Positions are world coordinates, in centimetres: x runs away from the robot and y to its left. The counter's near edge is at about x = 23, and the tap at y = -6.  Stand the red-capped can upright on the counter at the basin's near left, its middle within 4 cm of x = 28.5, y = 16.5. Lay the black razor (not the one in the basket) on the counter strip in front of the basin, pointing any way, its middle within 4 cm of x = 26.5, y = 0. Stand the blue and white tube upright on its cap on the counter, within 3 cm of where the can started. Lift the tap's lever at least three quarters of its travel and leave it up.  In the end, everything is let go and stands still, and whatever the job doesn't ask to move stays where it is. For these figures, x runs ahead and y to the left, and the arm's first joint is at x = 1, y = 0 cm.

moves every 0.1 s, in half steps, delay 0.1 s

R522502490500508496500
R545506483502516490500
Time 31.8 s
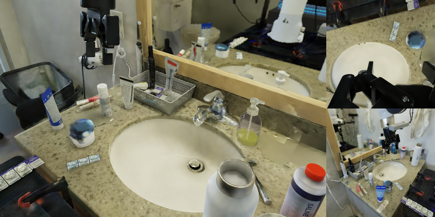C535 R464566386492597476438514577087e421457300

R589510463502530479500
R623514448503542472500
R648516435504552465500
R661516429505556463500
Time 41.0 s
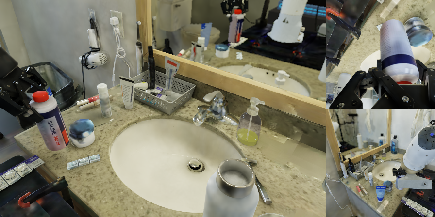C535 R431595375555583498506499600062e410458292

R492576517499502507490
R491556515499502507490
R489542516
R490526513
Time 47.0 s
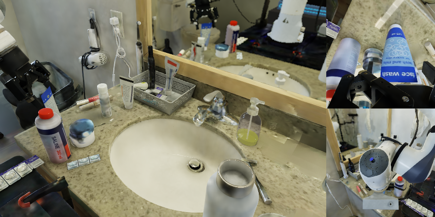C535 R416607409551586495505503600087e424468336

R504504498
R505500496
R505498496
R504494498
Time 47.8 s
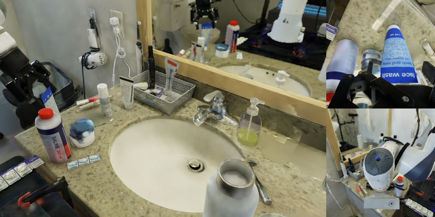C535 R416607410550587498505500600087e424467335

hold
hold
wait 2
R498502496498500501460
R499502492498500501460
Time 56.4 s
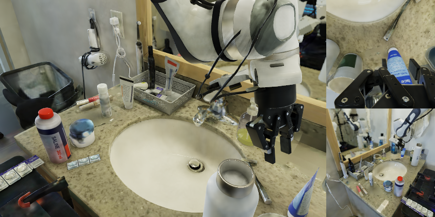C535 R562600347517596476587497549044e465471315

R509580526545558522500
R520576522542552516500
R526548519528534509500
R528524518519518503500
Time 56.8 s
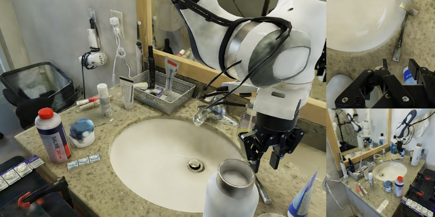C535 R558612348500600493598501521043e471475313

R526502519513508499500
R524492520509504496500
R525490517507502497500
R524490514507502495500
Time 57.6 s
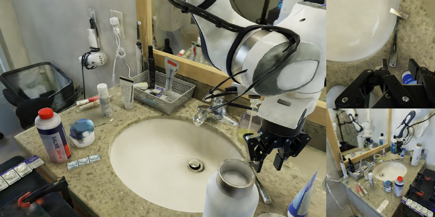C535 R562613351499600500599501514043e474478313

hold
hold
hold
hold
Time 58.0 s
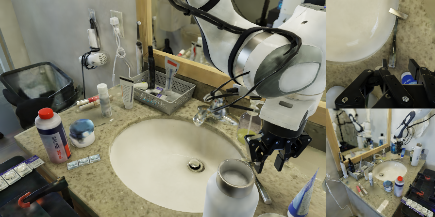C535 R562614351499600500599501514043e475478313

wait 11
R499518498
R499536498500504500500
R501566497500506500500
R503590497499510498500
R503592497499510498500
R504582498499510498500
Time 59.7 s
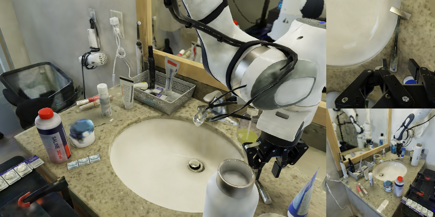C535 R562621350499600501599501513043e478481313

R505560502497508499500
R508540503497508499500
R509522505497506499500
R509512505498506496500
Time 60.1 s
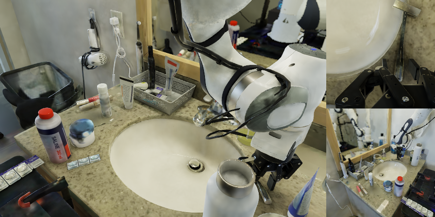C535 R561630350498600501599502511043e482486315

R509506505498506496500
R506506504497506497500
R505506502
R505506502
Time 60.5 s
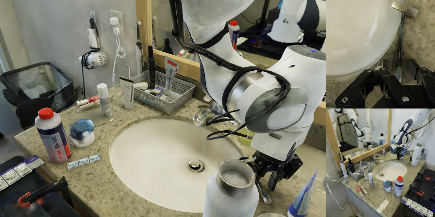C535 R562630350499600501599501511043e483486315

R503506503
R503506501
R502504499
R503502497
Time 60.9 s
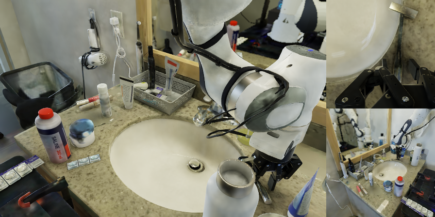C535 R562631351499600500600501509043e482487316

R503500497
hold
hold
hold
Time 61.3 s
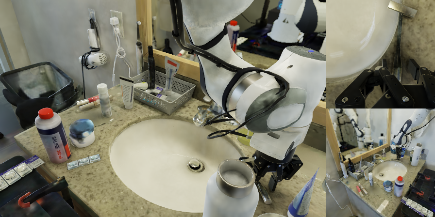C535 R563631350500600500600500508043e483487317

hold
R497500499500498500460
R498500501500498500460
R498500501501500502460
R498500501501500502470
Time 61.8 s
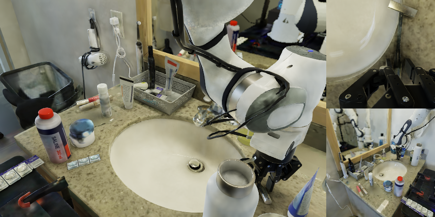C535 R563631350500600499600500509030e483487317

R498500501501500502480
R498500501501500502486
R498500501501500502486
R498500501501500502486
R498476501
R497452499
R493418499
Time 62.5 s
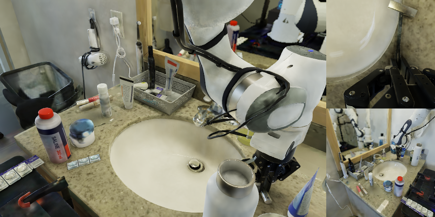C535 R563631351500600500600500509014e482486316

R483390496
R432392495500486504490
R380408491499472507490
R327440484498458510490
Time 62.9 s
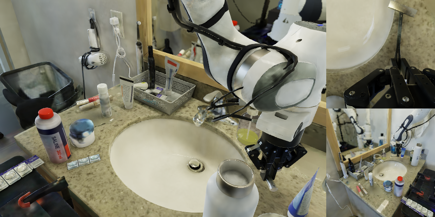C535 R562619352500600499599500511014e477481315

R296462478496448511490
R285474472493444510490
R286478470494442507490
R288478471495440504490
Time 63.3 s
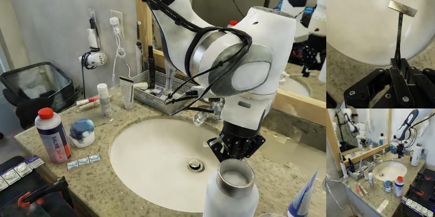C535 R537615351493600496594508534014e465471312

R291478472495440504490
R295478472495440504490
R297476471497440503490
R304478471497440503490
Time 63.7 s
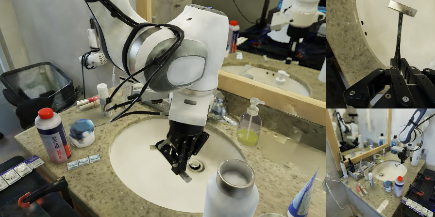C535 R507615350489599491580514559014e450463310

R305482470499442503490
R331506469501454502490
R358530466503464501490
R403554464502478499490
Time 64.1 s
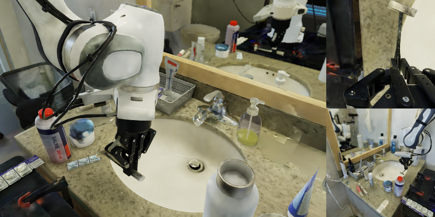C535 R480615348489598485560519578014e437459308

R437570466502488499490
R466568473502494499490
R480564480
R490550487
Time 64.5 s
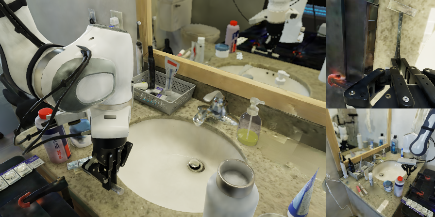C535 R471624345491598484554518582014e438460310

R496538491
R499524494
R502512499
R502506499
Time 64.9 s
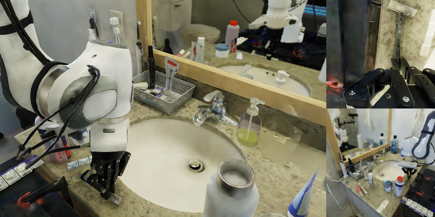C535 R469629343490598484554519582014e446462313

hold
hold
hold
hold
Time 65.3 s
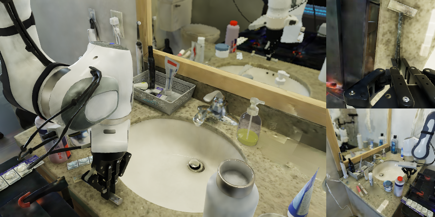C535 R470629343490598485554519582014e447462314

hold
R497500497
R495498498
R495498498
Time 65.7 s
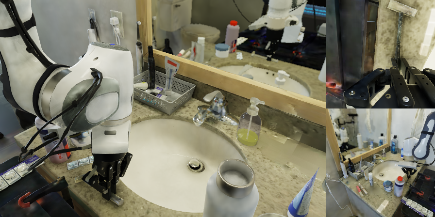C535 R470630343490598485554518582014e447463314

hold
hold
hold
hold
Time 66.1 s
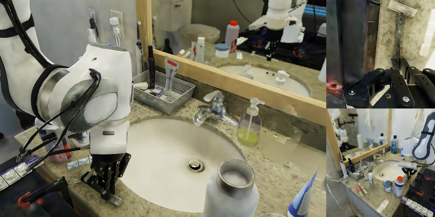C535 R469630343490598485554518582014e447463314

R502496499
R502496499
R502496499
hold
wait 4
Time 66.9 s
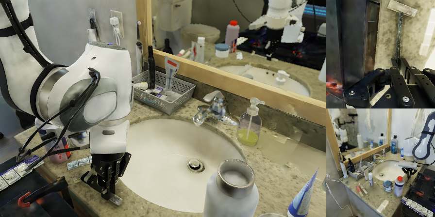C535 R470629343490598485554518582014e446462313

hold
hold
R500502500501500502523
R500502500501500502523
R500502500501498502523
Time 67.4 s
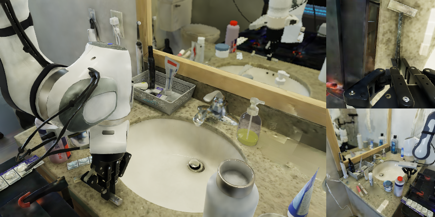C535 R470629343490598485555518582018e446462313

R500502500500496500514
R502478504500498500505
R505454507
R514416518
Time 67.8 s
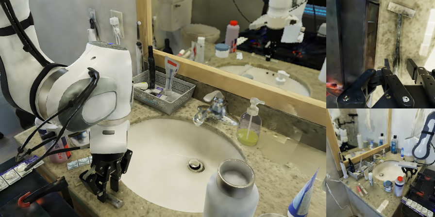C535 R470629344490598486555518582037e444462313

R528386525
R557378549502474495505
R580382572508450492505
R596404595509430492506
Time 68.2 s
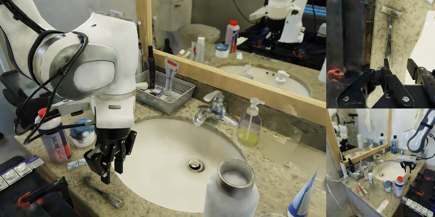C535 R474615349491599486550516585041e432458307

R604428607510420493500
R612446615508414492500
R617458617506412493500
R620466620507412495505
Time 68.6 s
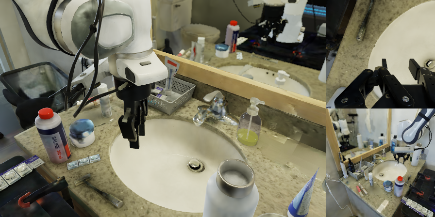C535 R489602364503600493513507599045e428458305

R626472622507410495505
R628474623507410495507
R631474624508410494500
R633476627508410492505
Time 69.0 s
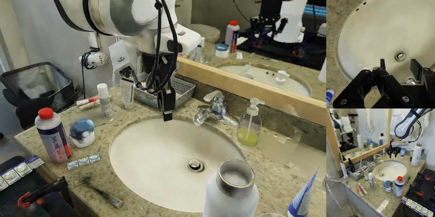C535 R505594381509600501469502595051e436459309

R635478628509410492500
R631506624508422494500
R625532620507434497500
R601574600504458500500
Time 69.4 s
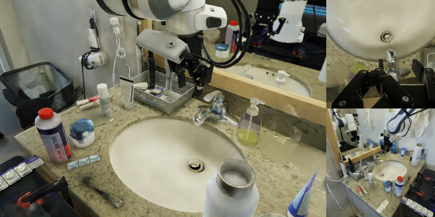C535 R520589395512599509434501575055e445462314

R581602585503476501500
R560610563503488501500
R550602548
R539572533
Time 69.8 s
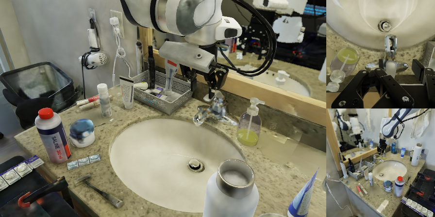C535 R530599407510599513422499563055e460471322

R532544523
R527522517
R523512512
R517510508
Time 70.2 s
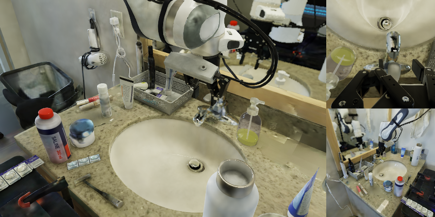C535 R533605410509599514421499562055e466476325

R511510504
R505508502
R501504502
R500502500
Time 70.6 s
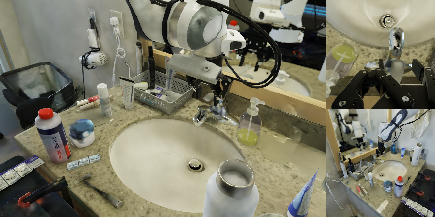C535 R535607411510599514421500561055e467477326

R497498499
hold
R497498499
R497498497
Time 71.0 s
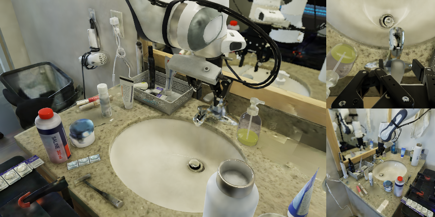C535 R535607411510599514421500562055e467477327

R498498496
R498498496
R498498496
R498498496
R498498496
R498498496
R498498496
R498498496
R498498496
R498498496
R498498496
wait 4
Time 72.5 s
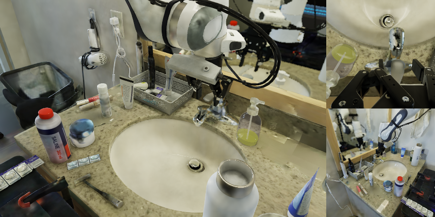C535 R535607411510599514421500562055e467477327

hold
hold
hold
R501500502500500500460
R500500500500500500460
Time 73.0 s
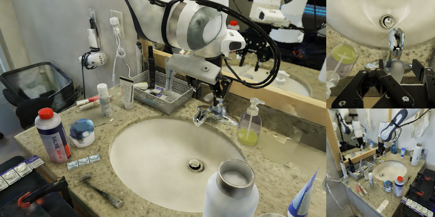C535 R534607411510599513421500562055e467477326

R501500502500500500460
R501500502500500500460
R501500502500500500468
R497500503500500500475
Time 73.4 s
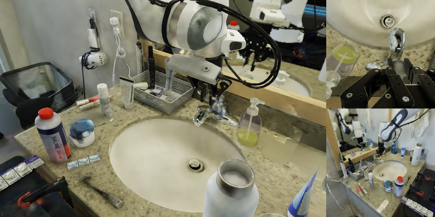C535 R535607410510599513421500562025e467477326

R497500503500500500475
R497500503500500500475
R501492508
R505484511
R510474518
R515462524
R520454531
R525446537
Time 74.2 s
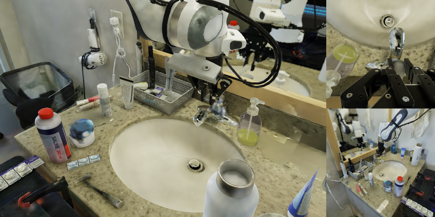C535 R535606411510599513421500562025e467477326

R527448541
R527452541
R526460539
R522466536
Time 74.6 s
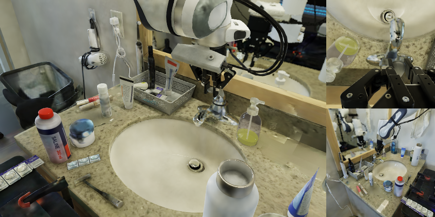C535 R538601414511599513421501562025e466477327

R518472531
R517476530
R514480527
R513482525
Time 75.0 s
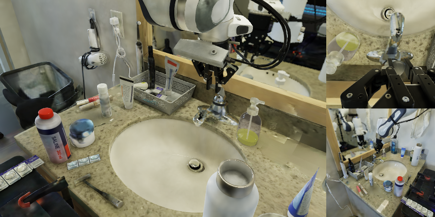C535 R539599415511599513421501562025e466477327

R510484524
R510484522
R510486522
R509486520
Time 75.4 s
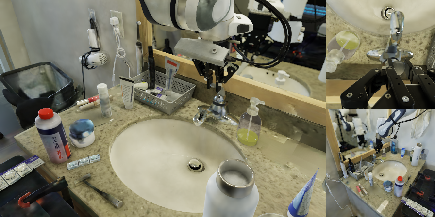C535 R540598416511599513421501562025e467477327

R509488520
R508488518
R508488518
R508488518
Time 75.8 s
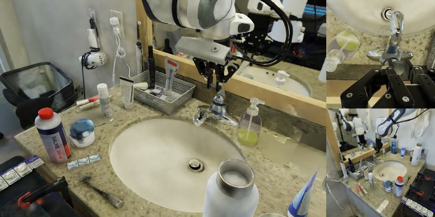C535 R540598416510599511421501562025e467478328

R508488518
R506492513504500500519
R503494507504500500519
R497476499504500500526
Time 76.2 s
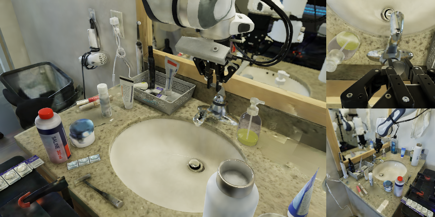C535 R540598416510599512422501562028e467478327

R487464486503500501518
R467452455500498500515
R450442430498498501506
R430446404497498503505
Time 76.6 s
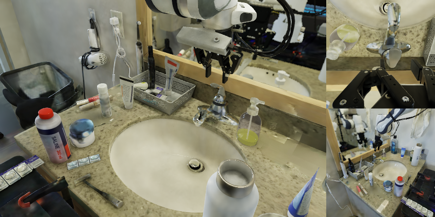C535 R541592419512598515422500563051e465476327

R417452386495496504500
R420468387495496502500
R427482394495496502500
R444498418495496502500
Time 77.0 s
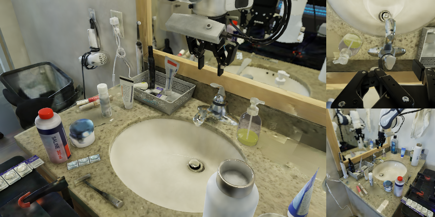C535 R533581409511598515422499563057e455467319

R460510439495496502500
R472516456
R480520465
R484520468
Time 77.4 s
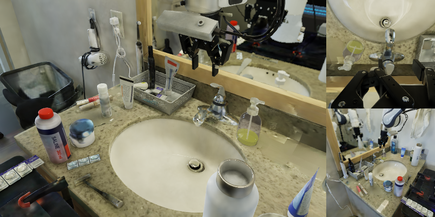C535 R529579404512598514422500563057e449464316

R484520470
R487516475
R491508484
R495500493
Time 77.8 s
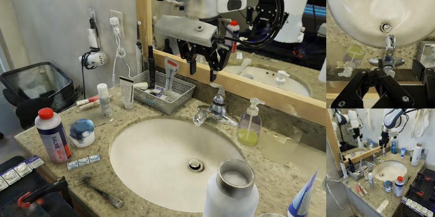C535 R528581401510599513422500562057e449464315

hold
R502498504
R504500505
R503502503
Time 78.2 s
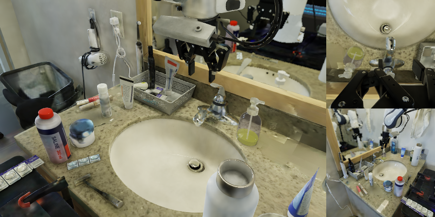C535 R527581400510599513421500562057e448463314

R503502503
R503502503
R503502503
R503502501
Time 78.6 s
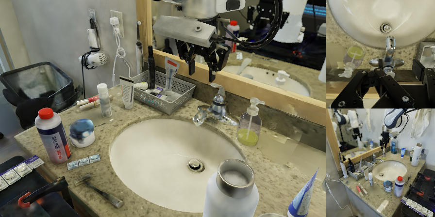C535 R527581400510599513421500562057e448463314

R501502502
R501502502
R501502502
R501502502
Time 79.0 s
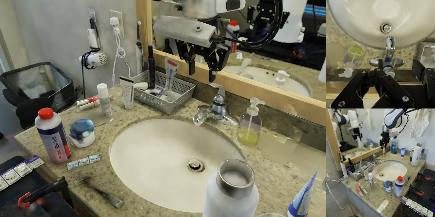C535 R527581400510599513421500562057e448463314

R501502502
hold
hold
hold
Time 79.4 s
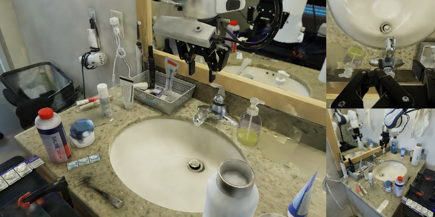C535 R527581400510599513421500562057e448463314

hold
hold
hold
hold
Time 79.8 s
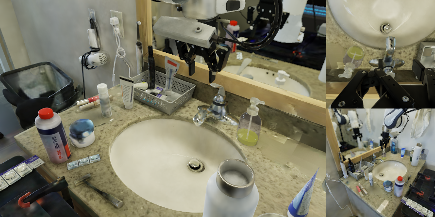C535 R527581400510599513421500562057e448463314

done
